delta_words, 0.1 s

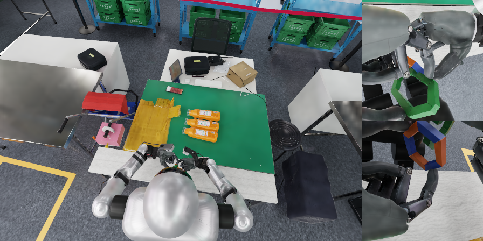R 13 1186 390, -85 4 -53, -45 45 77, 50, tips 14 91 129, 8 142 142, -4 97 79, -24 102 82, -45 98 76. L -17 1126 379, 51 19 -84, -85 -6 -52, 43, tips -2 -94 126, -6 -139 144, -11 -95 78, -31 -98 78, -52 -94 71. Camera 1341, 2 84 54, 100 -3 0

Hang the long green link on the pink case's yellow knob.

R left 6 up 1 near 3 tipaway 0 close 47t500499500i500500500r500500500 L right 0 tipaway 0 close 43t500500500
